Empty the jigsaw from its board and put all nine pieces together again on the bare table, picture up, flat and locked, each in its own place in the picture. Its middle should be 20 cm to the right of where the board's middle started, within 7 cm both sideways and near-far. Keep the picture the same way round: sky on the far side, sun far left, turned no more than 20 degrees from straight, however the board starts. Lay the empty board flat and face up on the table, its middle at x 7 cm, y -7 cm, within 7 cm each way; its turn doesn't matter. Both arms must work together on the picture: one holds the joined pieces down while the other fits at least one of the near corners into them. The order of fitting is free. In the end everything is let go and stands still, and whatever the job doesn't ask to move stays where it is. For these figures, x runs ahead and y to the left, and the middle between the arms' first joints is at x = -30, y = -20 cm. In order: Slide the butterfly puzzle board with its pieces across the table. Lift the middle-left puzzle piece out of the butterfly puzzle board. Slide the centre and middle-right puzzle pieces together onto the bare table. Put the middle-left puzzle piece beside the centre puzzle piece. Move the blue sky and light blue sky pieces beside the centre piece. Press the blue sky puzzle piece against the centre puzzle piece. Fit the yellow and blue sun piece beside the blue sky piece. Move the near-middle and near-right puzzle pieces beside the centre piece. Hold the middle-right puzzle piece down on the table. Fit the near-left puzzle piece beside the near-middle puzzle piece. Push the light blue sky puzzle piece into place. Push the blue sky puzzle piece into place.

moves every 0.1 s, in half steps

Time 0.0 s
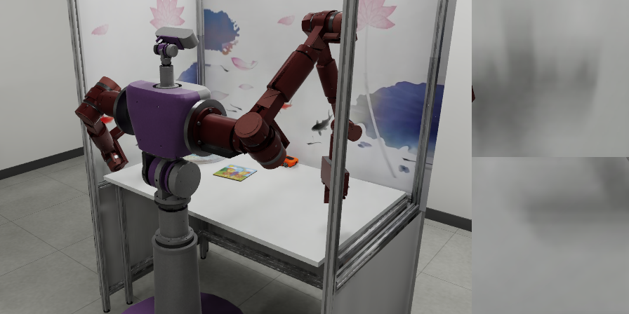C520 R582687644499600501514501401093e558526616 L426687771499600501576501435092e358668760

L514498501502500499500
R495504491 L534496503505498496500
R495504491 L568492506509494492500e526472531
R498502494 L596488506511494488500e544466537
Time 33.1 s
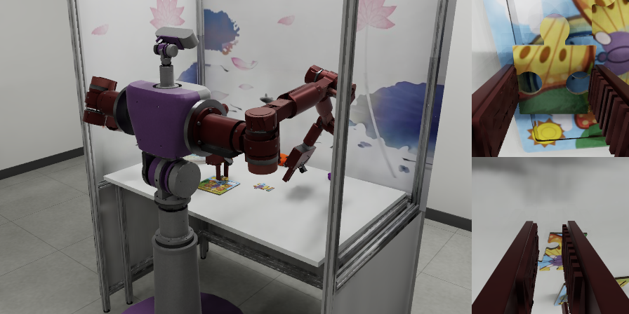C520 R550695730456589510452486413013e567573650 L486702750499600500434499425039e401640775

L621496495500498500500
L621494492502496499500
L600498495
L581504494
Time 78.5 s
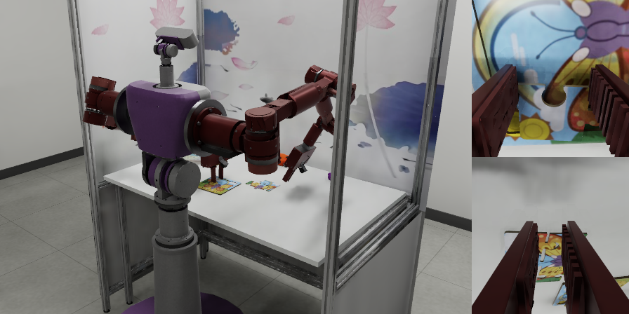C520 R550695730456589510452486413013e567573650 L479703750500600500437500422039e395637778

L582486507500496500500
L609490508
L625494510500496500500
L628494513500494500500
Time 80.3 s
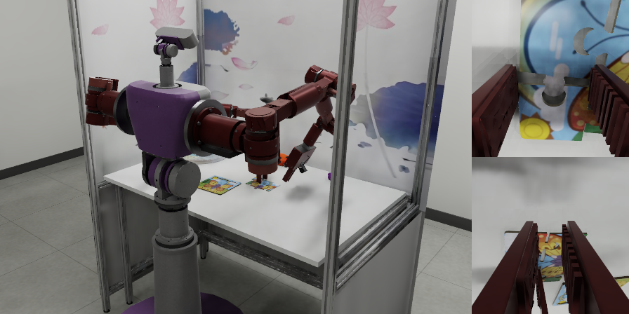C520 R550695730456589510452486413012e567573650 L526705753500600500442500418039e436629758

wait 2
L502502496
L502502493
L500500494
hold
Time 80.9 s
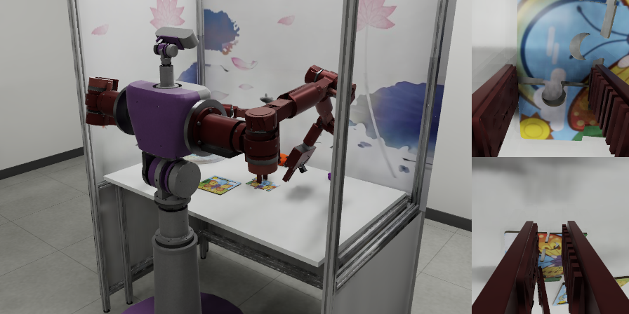C520 R550695730456589510452486413012e567573650 L526705752500600500442500418039e436629757

hold
hold
L500500500500500500514
L500500500500500500510
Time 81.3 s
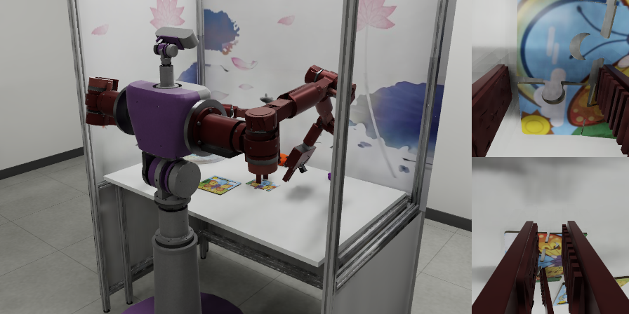C520 R550695730456589510452486413012e567573650 L526705752500600500442500418049e436629757

hold
hold
hold
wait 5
L498492501500500500477
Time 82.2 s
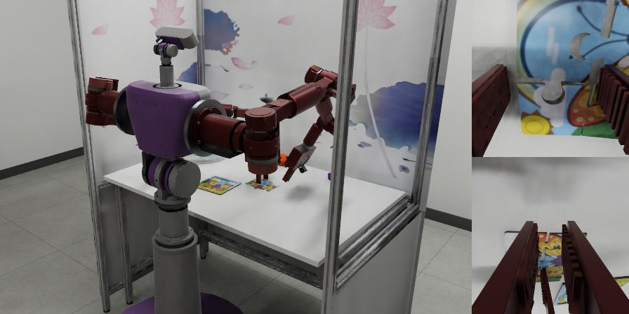C520 R550695730456589510452486413012e567573650 L526705752500600500442500418043e436629757

L498484501500500500477
L498488501500500500474
L498494501500500500481
L498498501500500500494
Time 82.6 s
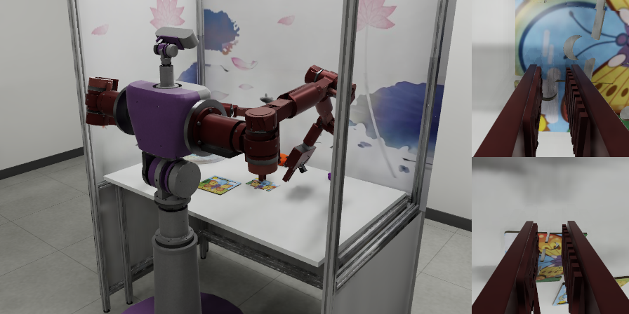C520 R550695730456589510452486413012e567573650 L527704751500600500442500419012e436628757

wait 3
L500502500
L500504500
L498506501
L500506503
L501504502
L502504499
L500506497
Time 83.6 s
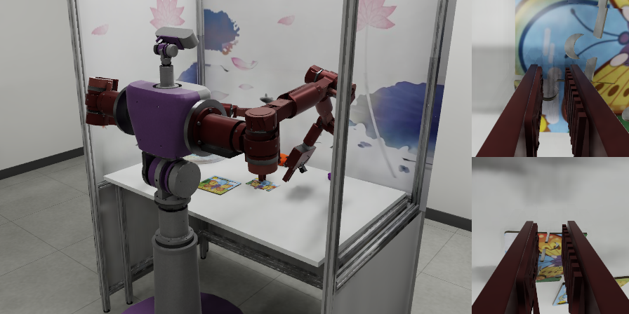C520 R550695730456589510452486413012e567573650 L526704751500600500442500419012e436628758

L500504497
L500504500
L500504500
L500506500
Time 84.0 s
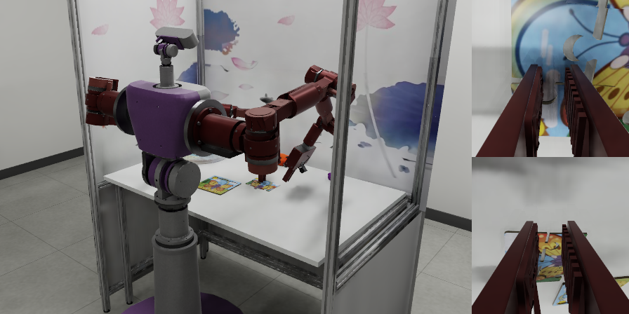C520 R550695730456589510452486413012e567573650 L526705751500600500442500419012e436629757

L500506500
L500504500
L500504500
L500500500
hold
hold
L500498500
L500496500
hold
L500500500
L500504500
L500504500
L500502500
hold
hold
hold
L500502500
hold
L500502500
hold
hold
L500502500
hold
hold
hold
L500498500
L500496500
L500496500
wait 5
L500494500500500500522
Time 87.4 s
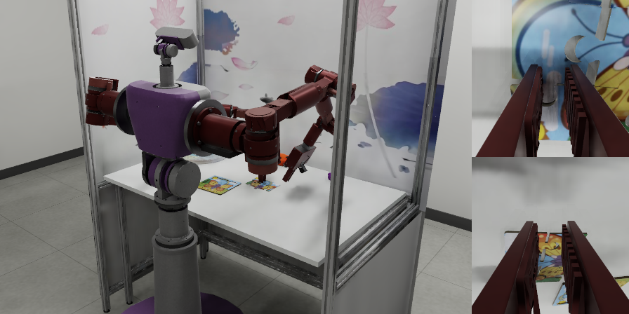C520 R550695730456589510452486413012e567573650 L526705751500600500442500419020e436629757

L502490499500500500522
L503494497500500500522
L502500499500500500517
hold
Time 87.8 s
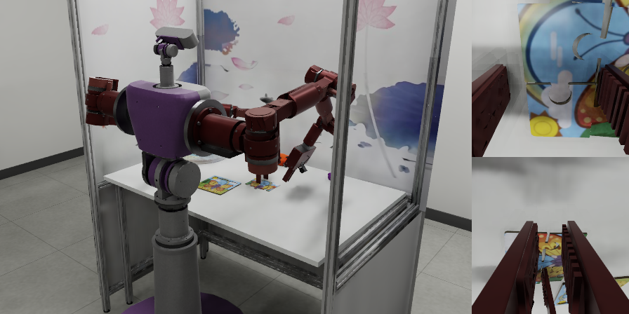C520 R550695730456589510452486413012e567573650 L526705751500600500442500419050e436629757

hold
hold
hold
L494494500500500500492
L487488497500500500492
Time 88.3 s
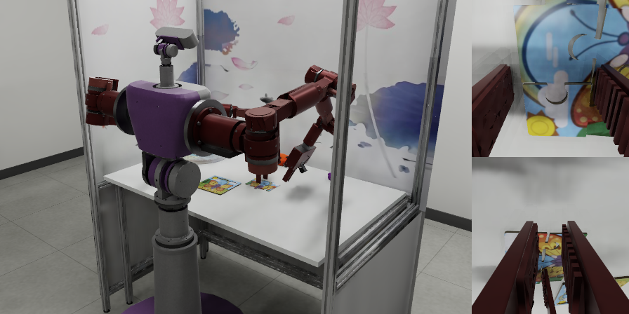C520 R550695730456589510452486413012e567573650 L526704750500600500442500419044e435629758

L478492495500500500478
L469498494500500500480
L469500494500500500480
L473500496500500500485
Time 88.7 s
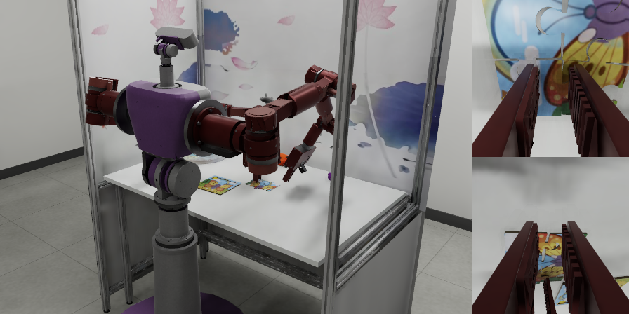C520 R550695730456589510452486413012e567573650 L520703749500600500442500419014e431629762

L486500499500500500494
L496502501
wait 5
L502504499
L502504499
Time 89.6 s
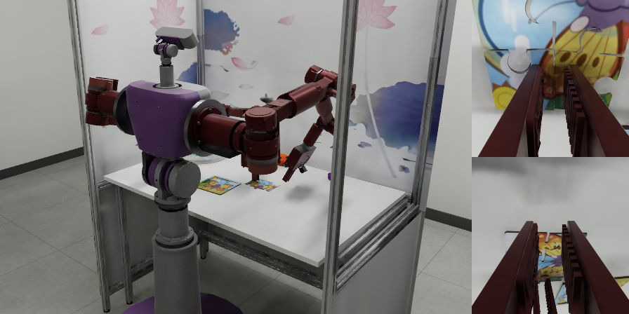C520 R550695730456589510452486413012e567573650 L519703749500600500442500419011e430630763

L500502500
L500504503
L498504501
L500504500
hold
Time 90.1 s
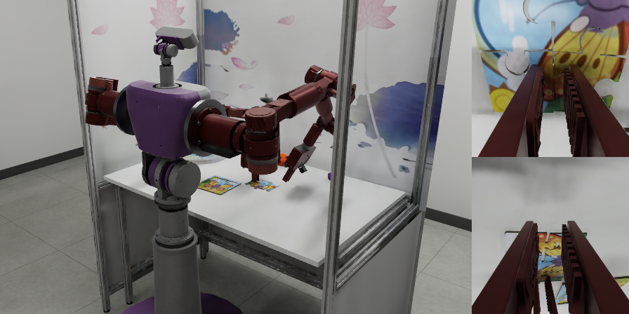C520 R550695730456589510452486413012e567573650 L519704749500600500442500419011e430631763

L500502500
L502504499
hold
L500502500
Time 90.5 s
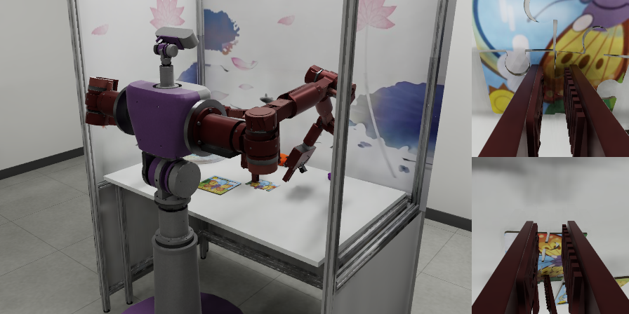C520 R550695730456589510452486413012e567573650 L519705749500600500442500419011e429631763

L498502501
L498502501
L500504500
L502504499
hold
L500502500
L500500500
L500500500
L500498500
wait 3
L500502500
hold
L500502500
hold
L499504498
hold
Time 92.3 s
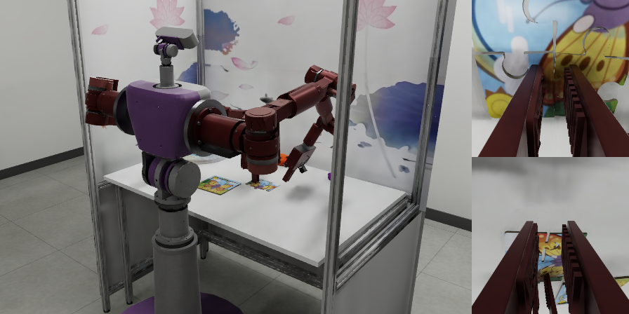C520 R550695730456589510452486413012e567573650 L519705749500600500442500419011e429631763

hold
L500502500
L500504500
hold
hold
hold
hold
L500500500
hold
L500500500
L498498501
L497496500
L499498498
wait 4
L505494503500500500506
L511486504500500500506
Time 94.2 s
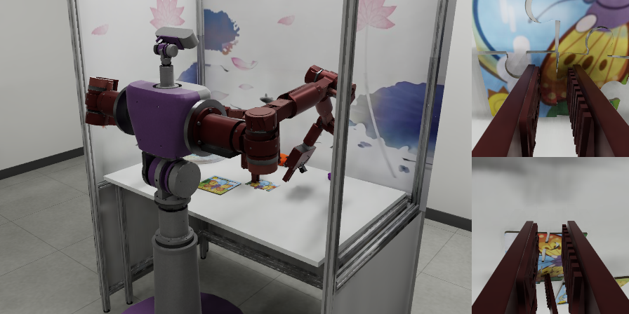C520 R550695730456589510452486413012e567573650 L519705750500600500442500419015e430631762

L524494504500500500522
L535502507500500500520
L534504506500500500518
L528504505500500500514
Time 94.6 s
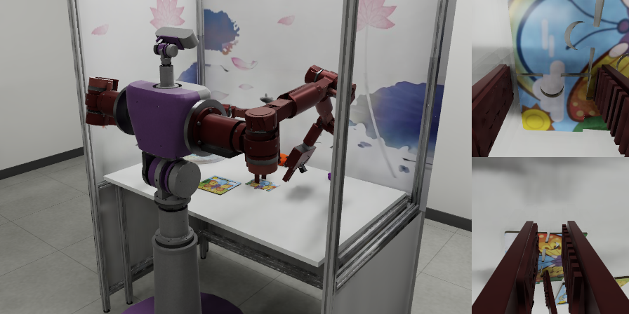C520 R550695730456589510452486413012e567573650 L525705752499600500442500418048e435629758

L514502501
L504500499
hold
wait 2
L493494498500500500493
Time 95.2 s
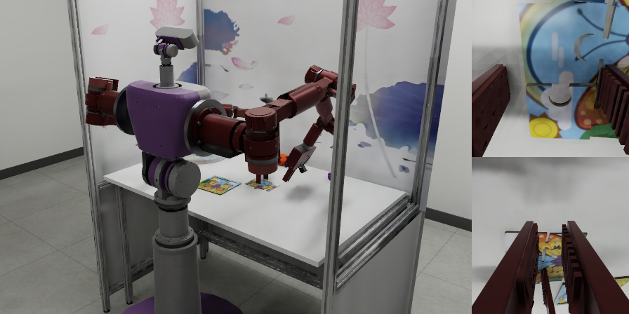C520 R550695730456589510452486413012e567573650 L526705751500600500442500418048e436629757

L487486497500500500493
L477490498500500500477
L468496496500500500479
L469500494500500500480
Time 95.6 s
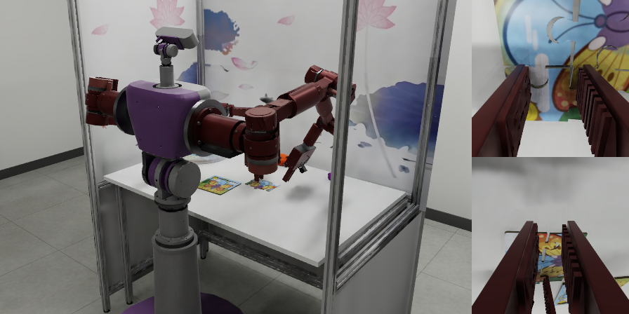C520 R550695730456589510452486413012e567573650 L522703750500600500442500419021e432629761

L473500496500500500485
L486500499500500500494
L496500501
hold
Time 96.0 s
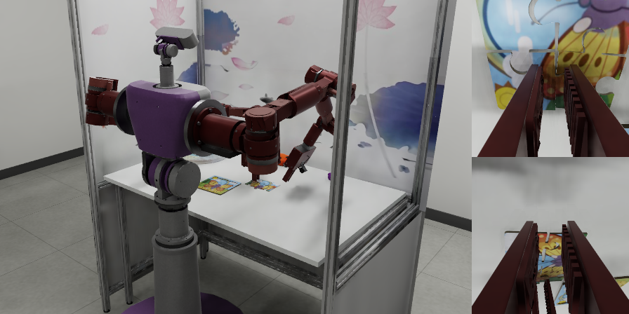C520 R550695730456589510452486413012e567573650 L519703749500600500442500419011e430630763

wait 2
L500502500
L502504499
L502504499
hold
L500504500
L498504501
L498504501
L500504503
L500504500
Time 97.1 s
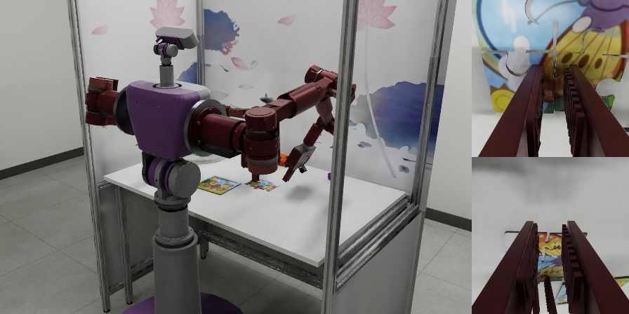C520 R550695730456589510452486413012e567573650 L519704749500600500442500419011e430630763

L500504497
hold
L500502500
L500504503
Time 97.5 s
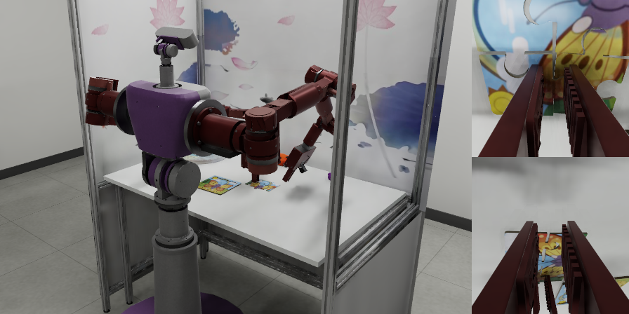C520 R550695730456589510452486413012e567573650 L519705749500600500442500419011e430631763

hold
L500504500
L500504497
hold
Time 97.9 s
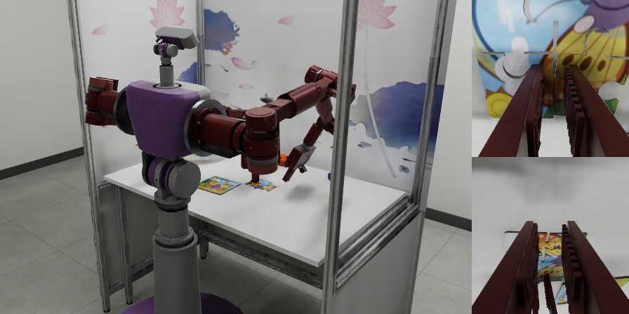C520 R550695730456589510452486413012e567573650 L519705749500600500442500419011e430631762

L501504502
L500504503
L498504501
hold
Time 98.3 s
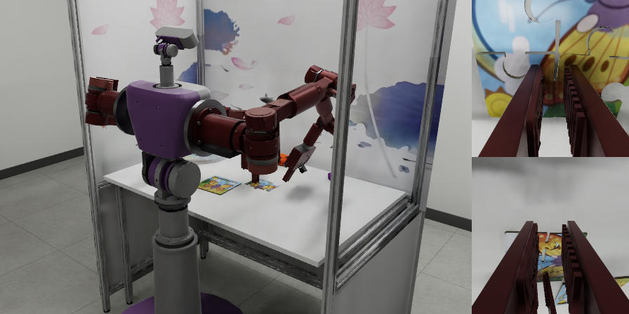C520 R550695730456589510452486413012e567573650 L519706749500600500442500419011e430631762

L500504497
L500500500
L500500500
L499500498
L500498500
hold
L500500500
L502500499500504500500
hold
L502500499500504500500
hold
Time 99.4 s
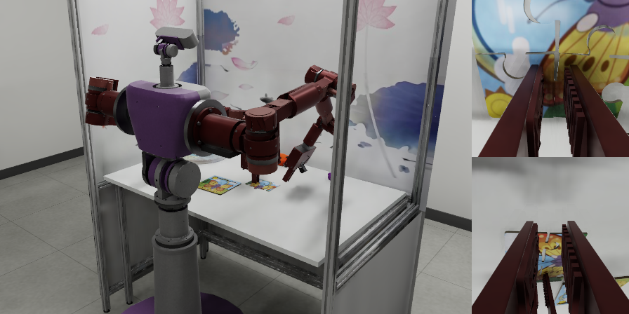C520 R550695730456589510452486413012e567573650 L519706750500600500440500420011e430631762

hold
hold
hold
hold
hold
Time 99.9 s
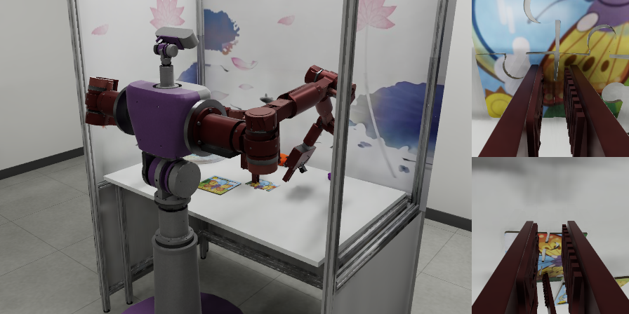C520 R550695730456589510452486413012e567573650 L519706750500600500440500420011e430631762

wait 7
L500504500
L500504500
hold
L500502500
hold
L500502500
hold
L500504500
hold
hold
hold
hold
hold
L500500500
hold
L500500500
L500498500
L497496500
L497496500
hold
hold
hold
hold
hold
L506492500500500500506
L511486501500498500506
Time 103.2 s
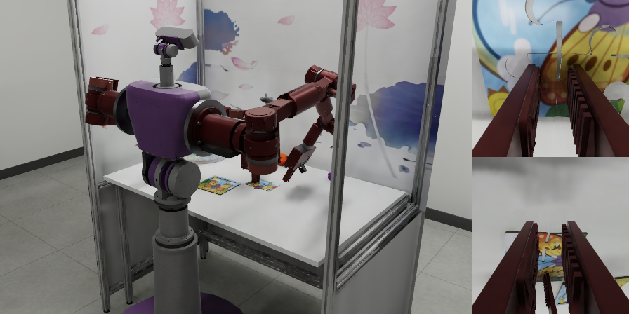C520 R550695730456589510452486413012e567573650 L519705750500600500440500420015e430631762

L523492502500498500522
L535500505500496500520
L534504503500496500518
L528502502500498500514
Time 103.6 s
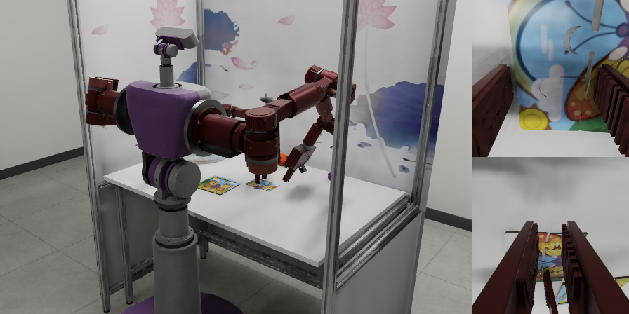C520 R550695730456589510452486413012e567573650 L525705751499600500442500419048e435629758

L514500501
hold
hold
hold
L497488500
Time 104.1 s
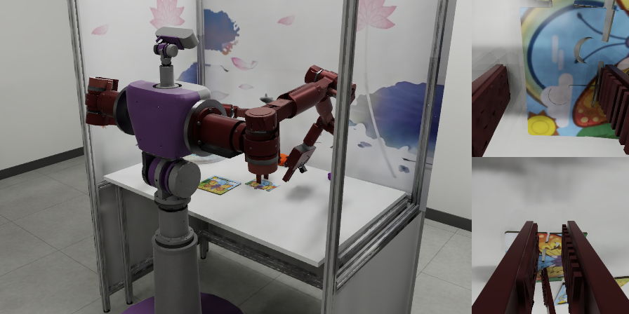C520 R550695730456589510452486413012e567573650 L527705751500600500442500418050e436629758

L494474500
L457480486500500500493
L420492473500500500493
L394498464500502500488
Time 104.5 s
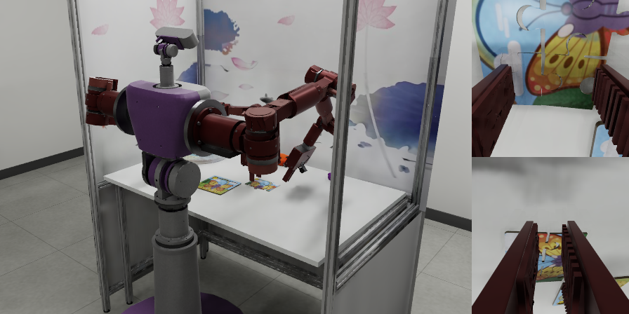C520 R550695730456589510452486413012e567573650 L516701746500600500442500419041e427630764

L380500462498502501490
L376500461498502501487
L376500461500500500489
L376500461500500500487e407544523
